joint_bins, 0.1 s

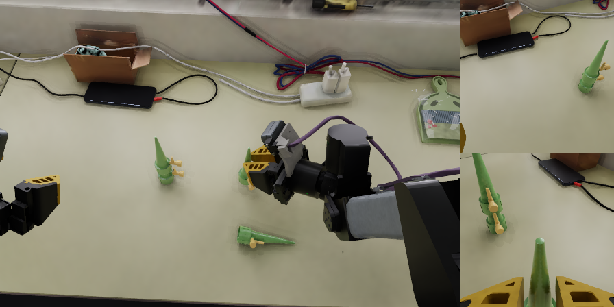R joints 12 108 40 40 -50 -20, 374 -2 84, 40 87 -30, 90 -43 -3, 16. L joints 52 65 51 -47 57 56, 259 317 215, 82 -31 -47, -34 -94 1, 93. Camera 1 7 699, 53 4 -84, 8 -100 0

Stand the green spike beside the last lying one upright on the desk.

128 128 129 126 127 127 119 128 128 128 128 128 128 255
